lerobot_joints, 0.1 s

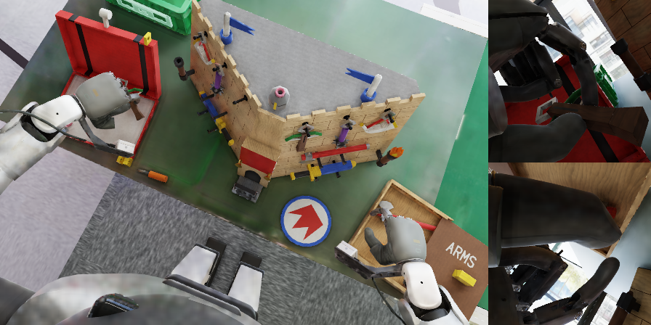R joints -18 -57 58 -98 46 -7 17, 358 -293 74, 15 13 -98, 98 13 17, 30, tips 97 96 121, 80 155 119, 44 105 59, 26 112 67, 5 111 69. L joints -10 45 -24 -85 -68 9 -17, 420 354 117, 48 1 -88, -66 67 -35, 11, tips 46 -110 135, 37 -142 127, 12 -108 69, -7 -113 76, -29 -111 74. Camera 183 -33 974, 22 9 -97, 36 -93 0
{"right_j1.pos": -17.7, "right_j2.pos": -57.1, "right_j3.pos": 58.2, "right_j4.pos": -98.5, "right_j5.pos": 45.7, "right_j6.pos": -7.0, "right_j7.pos": 17.3, "right_grip.pos": 31, "right_thumb_x.pos": 97.1, "right_thumb_y.pos": 96.3, "right_thumb_z.pos": 121.0, "right_index_x.pos": 80.3, "right_index_y.pos": 155.4, "right_index_z.pos": 119.5, "right_middle_x.pos": 44.2, "right_middle_y.pos": 104.8, "right_middle_z.pos": 59.5, "right_ring_x.pos": 25.9, "right_ring_y.pos": 111.9, "right_ring_z.pos": 67.1, "right_little_x.pos": 4.9, "right_little_y.pos": 111.4, "right_little_z.pos": 69.4, "left_j1.pos": -10.2, "left_j2.pos": 45.3, "left_j3.pos": -23.5, "left_j4.pos": -84.6, "left_j5.pos": -67.5, "left_j6.pos": 8.7, "left_j7.pos": -17.4, "left_grip.pos": 12, "left_thumb_x.pos": 46.1, "left_thumb_y.pos": -110.3, "left_thumb_z.pos": 134.5, "left_index_x.pos": 37.0, "left_index_y.pos": -142.2, "left_index_z.pos": 127.0, "left_middle_x.pos": 11.9, "left_middle_y.pos": -107.9, "left_middle_z.pos": 69.2, "left_ring_x.pos": -7.1, "left_ring_y.pos": -113.0, "left_ring_z.pos": 75.6, "left_little_x.pos": -28.9, "left_little_y.pos": -110.5, "left_little_z.pos": 74.2}

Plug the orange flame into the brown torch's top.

{"right_j1.pos": -15.3, "right_j2.pos": -62.5, "right_j3.pos": 56.7, "right_j4.pos": -98.9, "right_j5.pos": 34.4, "right_j6.pos": -3.9, "right_j7.pos": 15.0, "right_grip.pos": 38, "right_thumb_x.pos": 97.1, "right_thumb_y.pos": 95.7, "right_thumb_z.pos": 121.0, "right_index_x.pos": 80.4, "right_index_y.pos": 156.4, "right_index_z.pos": 119.5, "right_middle_x.pos": 44.2, "right_middle_y.pos": 104.8, "right_middle_z.pos": 59.4, "right_ring_x.pos": 25.9, "right_ring_y.pos": 111.9, "right_ring_z.pos": 67.1, "right_little_x.pos": 4.9, "right_little_y.pos": 111.4, "right_little_z.pos": 69.4, "left_j1.pos": -14.4, "left_j2.pos": 45.0, "left_j3.pos": -27.9, "left_j4.pos": -88.6, "left_j5.pos": -74.4, "left_j6.pos": 13.6, "left_j7.pos": -22.3, "left_grip.pos": 0, "left_thumb_x.pos": 46.1, "left_thumb_y.pos": -110.0, "left_thumb_z.pos": 134.6, "left_index_x.pos": 37.0, "left_index_y.pos": -142.2, "left_index_z.pos": 127.0, "left_middle_x.pos": 11.9, "left_middle_y.pos": -107.9, "left_middle_z.pos": 69.2, "left_ring_x.pos": -7.1, "left_ring_y.pos": -113.0, "left_ring_z.pos": 75.6, "left_little_x.pos": -28.9, "left_little_y.pos": -110.6, "left_little_z.pos": 74.2}
